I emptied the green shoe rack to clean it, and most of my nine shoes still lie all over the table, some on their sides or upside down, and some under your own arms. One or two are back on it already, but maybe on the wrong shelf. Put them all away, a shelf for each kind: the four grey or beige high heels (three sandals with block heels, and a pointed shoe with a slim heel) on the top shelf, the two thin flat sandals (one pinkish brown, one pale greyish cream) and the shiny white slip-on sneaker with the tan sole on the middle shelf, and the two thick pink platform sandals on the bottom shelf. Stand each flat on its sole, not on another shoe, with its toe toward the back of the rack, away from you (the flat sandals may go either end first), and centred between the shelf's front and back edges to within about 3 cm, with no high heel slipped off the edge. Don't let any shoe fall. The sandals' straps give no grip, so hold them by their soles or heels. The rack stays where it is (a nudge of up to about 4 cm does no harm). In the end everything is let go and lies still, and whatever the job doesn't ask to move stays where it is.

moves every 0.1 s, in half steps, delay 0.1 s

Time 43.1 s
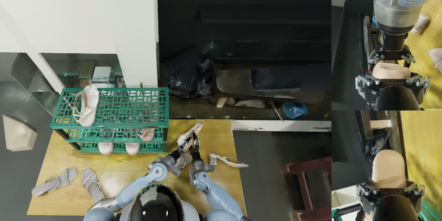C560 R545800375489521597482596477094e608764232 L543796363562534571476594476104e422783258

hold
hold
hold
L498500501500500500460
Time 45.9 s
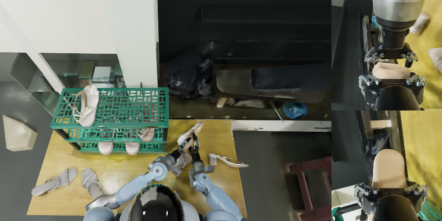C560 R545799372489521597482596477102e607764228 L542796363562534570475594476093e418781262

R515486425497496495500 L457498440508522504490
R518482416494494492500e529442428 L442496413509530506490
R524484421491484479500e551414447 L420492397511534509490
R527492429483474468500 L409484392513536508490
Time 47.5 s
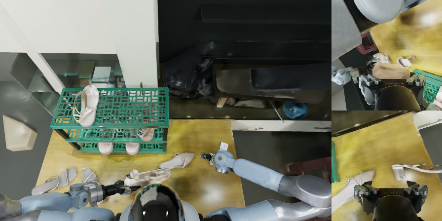C560 R573807338501596527596506474102e632684271 L466775295582548530443572541093e370659251

R546534508474478472500 L367460452521498524490
R529522512484486484500 L361458465524492525490
R518512505493494493500 L356458478528486527490e571436426
R507502507 L355454488532482527490e555456406
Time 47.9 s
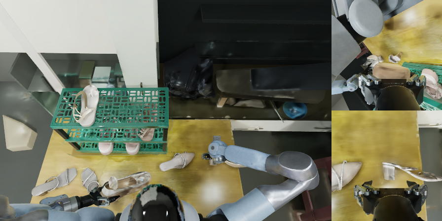C560 R580813338515598511599486491102e622678289 L441765285574555539433554552093e389635248

R502498503 L357454513537474523490
R502498503e506510494 L360460528539470522490
R502500503e507512493 L379468557545462518490e510550320
R501500504 L395474580549456516490e497582319
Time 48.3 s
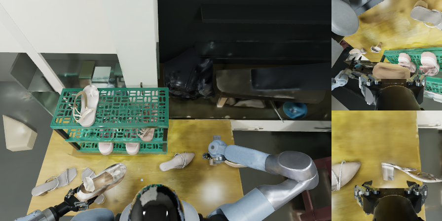C560 R581813338516598511599485491102e622678289 L414757288557552564418529549093e395633224

R501498504 L430488604548452507490
R502498503 L456500621548452499490
L492512628543458493490e429676415
L503516635539458491490e418698456
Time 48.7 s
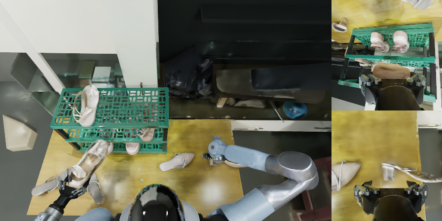C560 R581813339516598511598485491102e623679289 L401758310527531591404511525093e388656199

L515516631529470490490
L520516624521480491490
L513514616509490496490
L505508612e449574579
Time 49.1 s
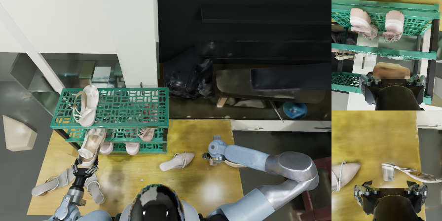C560 R581813339516598511598485491102e623679289 L403763336510514599401512508093e371687204

Re507510496 L497504610e459558583
Re507512496 L492502611
L496510599500498500490
L493514587497498499490
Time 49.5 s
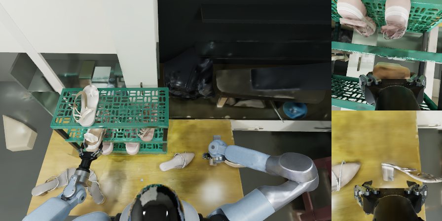C560 R581813339516598511598485491102e624680288 L404765358509513599401513508093e362698222

L492516560497498499490
L492516542498498501490
L492514520
L491508508
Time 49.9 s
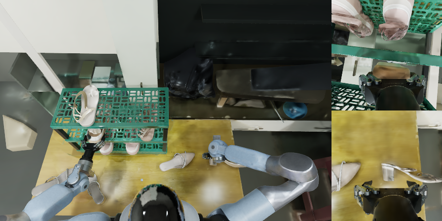C560 R581813339516598511598485491102e624680288 L405769369509516598401513507093e359700236

L489502502
L491500501
L491500501
L491500501
L491500501
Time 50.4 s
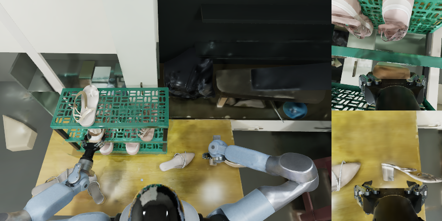C560 R581813339516598511598485491102e624680288 L404770370509516598401512507093e359700237

L496500501
hold
hold
hold
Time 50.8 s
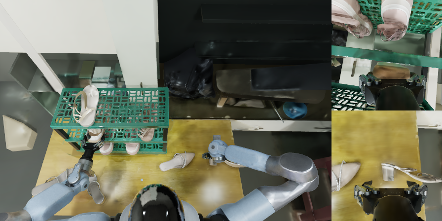C560 R581813339516598511598485491102e624680288 L403770370509516598401513507093e359700237

L499500498500500500514
L499498498500500500512
L498500501500500500510
hold
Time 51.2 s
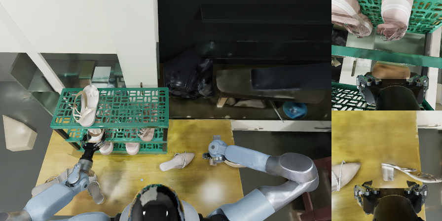C560 R581813339516598511598485491102e624680288 L403770370509516598401513507102e359700237

L499502491
L499500481
L497496456
L496494436
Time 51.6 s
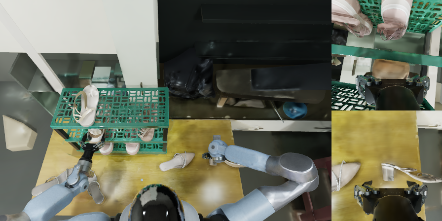C560 R581813339516598511598485491102e624680288 L403769367509515598401513507103e360699233

L490490413e529494382
L490484401496500501500e543486363
L482466408492500498500
L481444421490502499500
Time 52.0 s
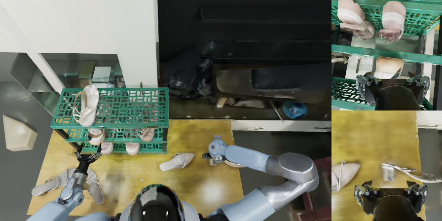C560 R581813339516598511598485491102e624680288 L401766350509518598401513507103e366697210

L478410452491504504500
L481388479487504506500
L489366512488502508500
L501358533489502509500e521454488
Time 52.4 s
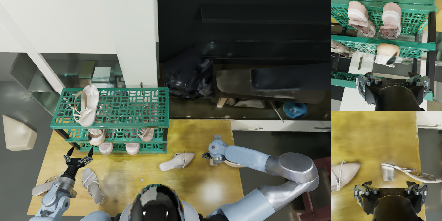C560 R581813339516598511598485491102e624680288 L397751341511526596401513508103e380689189

L510366558491500511500e483464528
L513384573490498514500
L523406588489496512500
L518426596489490512500
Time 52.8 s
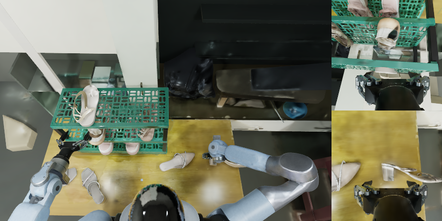C560 R581813339516598511598485491102e624680288 L398725354506538592400507504103e376685197

L522456594489492509500e426520645
L520478585490492507500e443524646
L511496560491492504500
L512500540495496503500
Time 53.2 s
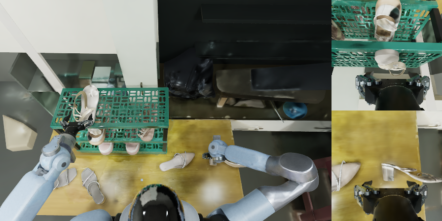C560 R581813339516598511598485491102e624680288 L401717371497545589400501496103e362690223

L502502518
L503504505
hold
hold
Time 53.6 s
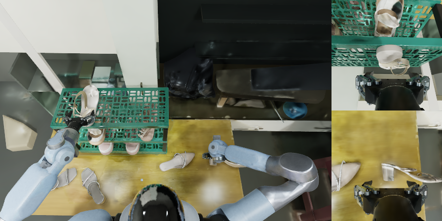C560 R581813339516598511598485491102e624680288 L402717375495546588400500494103e360693231

hold
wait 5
L499506503
L501512504500498500500
L502524511499494498500
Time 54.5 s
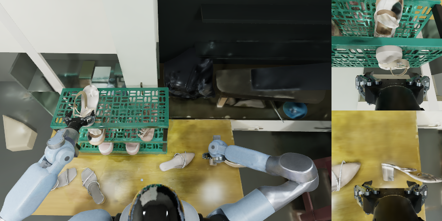C560 R581813339516598511598485491102e624680288 L401718375494547588400500494103e360693232

L503534512499494498500
L506540513
L503538512500498500500
L502532511
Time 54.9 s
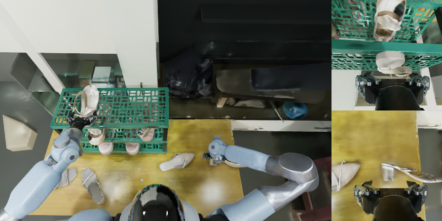C560 R581813339516598511598485491102e624680288 L402723378492546588400500491103e359694235

L501528509
L499518506
L502514503
L501506502
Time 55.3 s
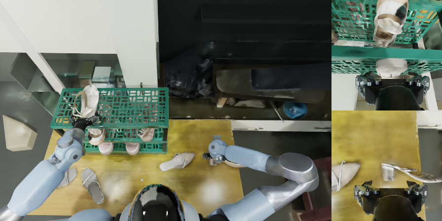C560 R581813339516598511598485491102e624680288 L402728379491547588400500490103e359695237

L500504500
hold
hold
L497502499500500500460
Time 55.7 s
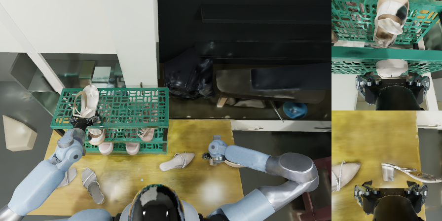C560 R581813339516598511598485491102e624680288 L402728379492547588400500490103e359695238

L497502499500500500460
L497500499500498500460
L498500501500498500460
L500500500500500500460
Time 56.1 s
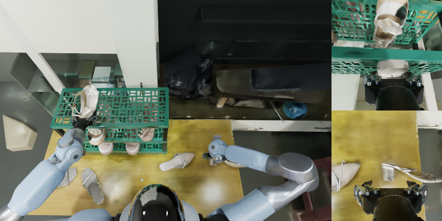C560 R581813339516598511598485491102e624680288 L402728379491547588401501490078e359695238

L502500499500500500460
L502492499
L500486500
L501466502
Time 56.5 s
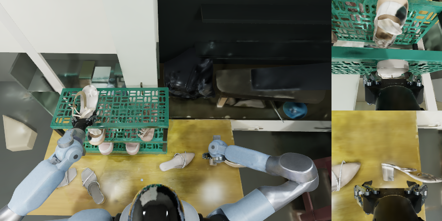C560 R581813339516598511598485491102e624680288 L402728379491547588401500490078e359695238

L502448503
L501436504
L501436504
L501450504
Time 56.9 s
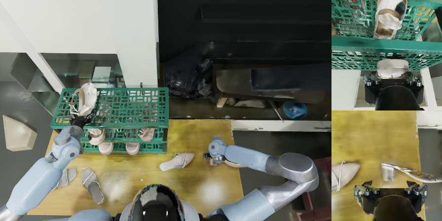C560 R581813339516598511598485491102e624680288 L402721379491548587401500490078e359696239

L501462504
L499480503
L499486503
L501490502
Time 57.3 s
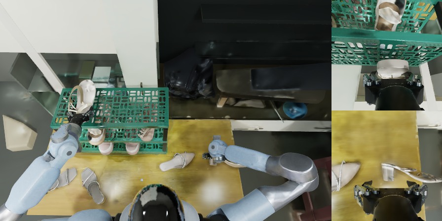C560 R581813339516598511598485491102e624680288 L402716379491547588401500490078e359697240

L501490502
L501490502
L501494502
hold
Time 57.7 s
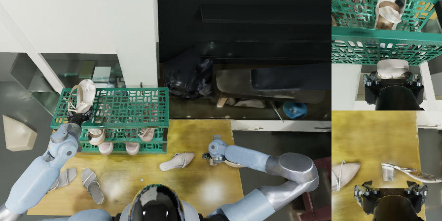C560 R581813339516598511598485491102e624680288 L402715379491547588401500490078e359697239

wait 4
L497494485502502499490
L495488467504502499490
L488482431508504497490
L489478404511508495490
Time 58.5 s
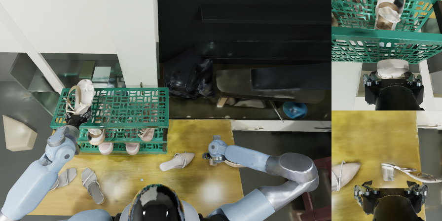C560 R581813339516598511598485491102e624680288 L402713375494544589400502492078e361694230

L480476376509510496490
L486482363505512497490e622444294
L487490357501514497490e646464311
L492498359496518498490
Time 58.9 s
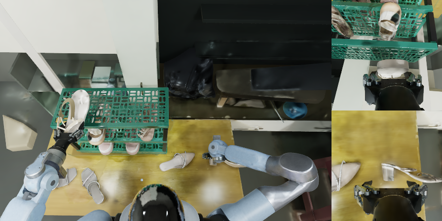C560 R581813339516598511598485491102e624680288 L400707350504539592400506502078e379683193

L496510361491520497490
L501516365489522498490e642490410
L511536375484526498490e621462443
L516560384478530503490
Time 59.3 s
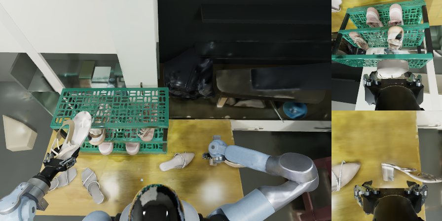C560 R581813339516598511598485491102e624680288 L403710321522545587403507521078e406683169

L533582423481530503490
L542596455483528504490e499466510
L560608501488526501490e455464530
L563614533492520498490
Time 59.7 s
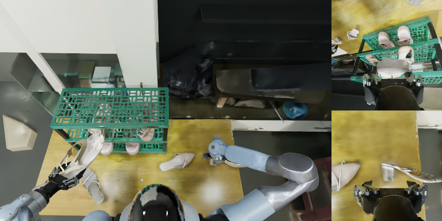C560 R581813339516598511598485491102e624680288 L409727308536556574409505541078e411679168

L568606563501516497490
L562598582505510497490
L559590593508506494490e372510607
L555584598513502494490e375512626
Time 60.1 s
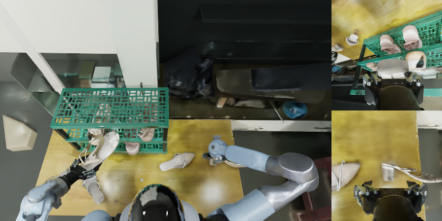C560 R581813339516598511598485491102e624680288 L419747323542555572413503548078e390681183

L548582593510498493490
L542576592510498493490
L539560587511492495490
L539550580508484497490e443534631
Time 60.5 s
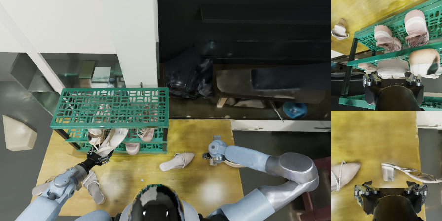C560 R581813339516598511598485491102e624680288 L428761345541546579411500546078e368687210

L550534572503476498490e456536635
L558528565499470498490
L568518563499466498490
L573518562498464497490
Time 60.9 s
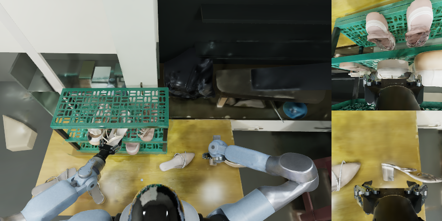C560 R581813339516598511598485491102e624680288 L435768362522543588403499525078e360697239

L568518558496472498490
L555518557496476501490
L528518546497484499490
L521520532497494499490e521532546
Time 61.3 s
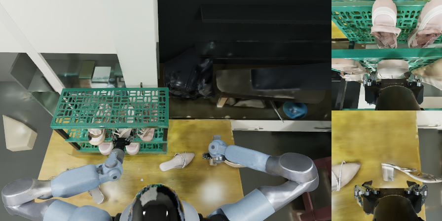C560 R581813339516598511598485491102e624680288 L446772373503546589400500503078e363711272

L499518517e509522513
L503514505
L500508500
L502504499
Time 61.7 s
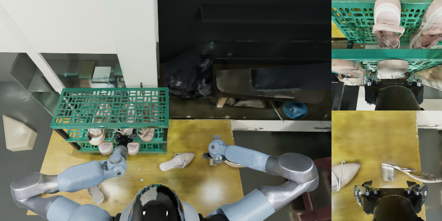C560 R581813339516598511598485491102e624680288 L447775377500546589400500501078e366715277

hold
hold
R501510502500500500473 L501502497499502498521
R502518503498502501473 L501502497499502498521
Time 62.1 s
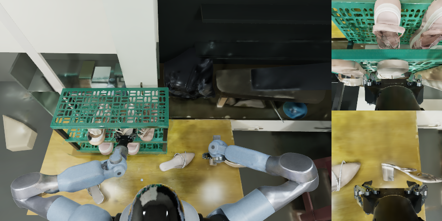C560 R581813339516598511598485491099e624681288 L447775377501547588400500501079e366715277

R504538507497502499481 L496502498500498500518
R508552512497500499495 L501504497498500501506
R511564509 L506498487
R515570512 L501492480
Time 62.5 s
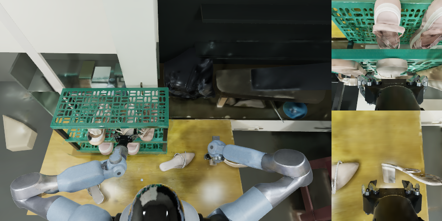C560 R582822340515598509599485491076e621684293 L447775376501547588400500501098e365714277

R512564507 L498480461
R512556507 L498472443
R507540507 L501474447
R506530506 L501482458
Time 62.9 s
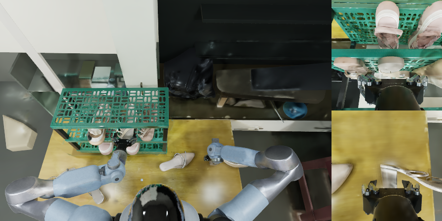C560 R584834341516598509598485491076e618690299 L447770368501547588400500501098e363712273

R502518506 L500492478
R501512504 L502498492
R499504506
hold
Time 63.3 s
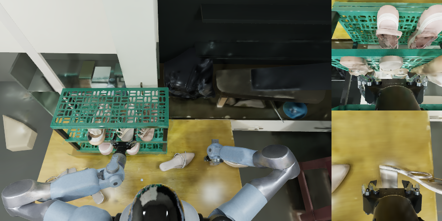C560 R585838342516598509598485491076e617692300 L447768365501547588400500501098e363711270

hold
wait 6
R500500500499500498460
R500500500499500498460
R501500497500500500460
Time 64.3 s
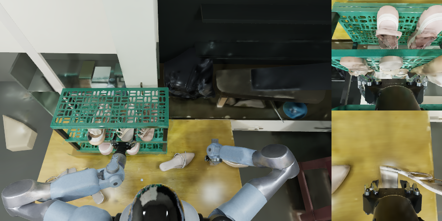C560 R584838342516598509598485491057e617692301 L447768364501547588400500501098e363711270

R501502497500500500460
R501500497500500500460
R501500497500500500460
R501494497
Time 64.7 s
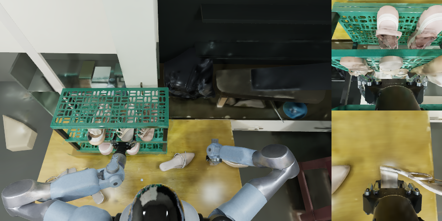C560 R584838342516598509598485491048e617692300 L447768364501547588400500501098e363711270

R501486497
R502468499
R501454502
R499448503
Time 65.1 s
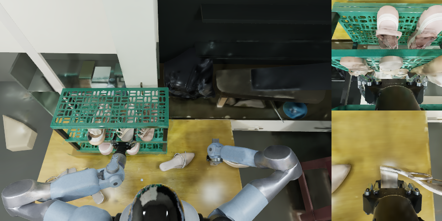C560 R585833342516598509598485491048e618690299 L447768364501547588400500501098e363711270

R497448502
R497462502
R498474504
R500488500
